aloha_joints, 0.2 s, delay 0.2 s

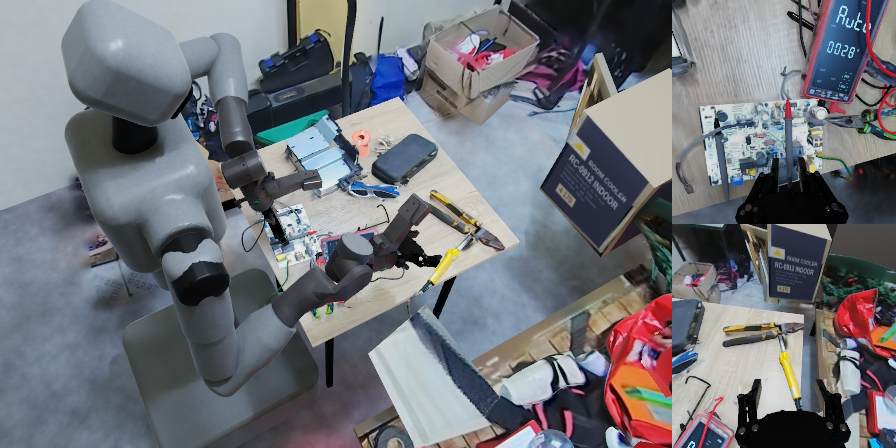R joints -7 14 2 -125 5 61 6, 475 -247 150, 82 8 -57, 12 -99 4, 70. L joints -68 23 106 -124 -138 -9 75, 227 -10 41, 20 -20 -96, -16 -97 17, 25. Camera -4 -684 1177, 27 48 -84, 88 -48 1
[-1.195, 0.395, 1.853, -2.170, -2.412, -0.165, 1.306, 0.35, -0.116, 0.236, 0.030, -2.184, 0.092, 1.061, 0.108, 1.00]

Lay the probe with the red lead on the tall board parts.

[-1.297, 0.397, 1.771, -2.251, -2.546, -0.180, 1.372, 0.87, -0.116, 0.236, 0.030, -2.184, 0.092, 1.061, 0.108, 1.00]
